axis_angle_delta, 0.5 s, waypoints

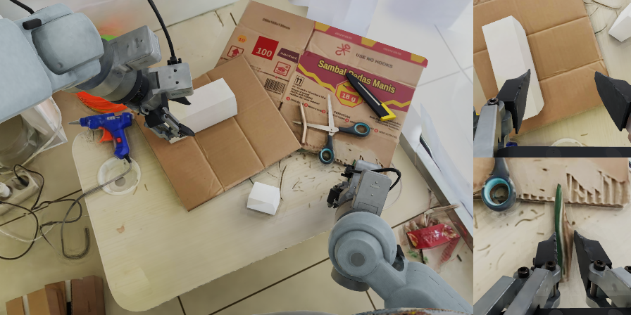R 392 -214 11, 53 -24 -82, -42 -91 -1, 16. L 506 81 163, 2 -45 -89, -100 -4 0, 58. Camera 131 47 982, 34 -4 -94, -13 -99 0

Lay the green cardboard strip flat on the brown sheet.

right position: 4.5 1.8 3.5; rotation: 0.08 0.13 0.99 8.3; gripper: 0.0
left rotation: 0.53 -0.14 0.83 0.1; gripper: 5.9
